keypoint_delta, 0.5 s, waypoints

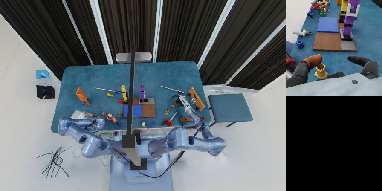R 230 1130 545, -92 39 3, 0 -8 100, 49, tips 1 96 119, -9 136 137, -13 79 74, -29 85 66, -47 88 59. L -493 1164 427, 12 96 25, -91 1 41, 49, tips -1 96 121, 14 140 136, 23 76 91, 36 82 76, 55 87 71. Camera 1265, -1 88 48, 100 1 0

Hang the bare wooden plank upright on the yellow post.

R500501500501501493501500507t500501499i500500500r500500500 L498518497488500499505501500t500500500i500499500
